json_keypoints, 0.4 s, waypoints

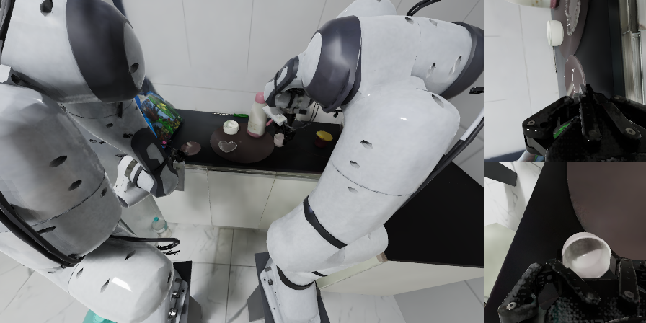R 546 -314 90, -1 0 -100, 94 34 -1, 66. L 500 160 48, 86 -45 -26, -23 12 -97, 4. Camera -114 8 611, 69 -14 -71, -13 -99 7
{"right": {"points": [546.8, -313.7, 210.5, 505.5, -328.4, 90.8, 586.0, -299.5, 90.1]}, "left": {"points": [396.9, 214.3, 79.0, 496.9, 161.9, 36.7, 502.3, 159.0, 59.7]}}

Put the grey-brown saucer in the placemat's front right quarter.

{"right": {"points": [546.5, -313.7, 210.6, 524.3, -321.6, 90.8, 566.7, -306.3, 90.5]}, "left": {"points": [436.4, 75.8, 98.1, 518.1, 5.7, 44.0, 523.5, 0.6, 62.5]}}
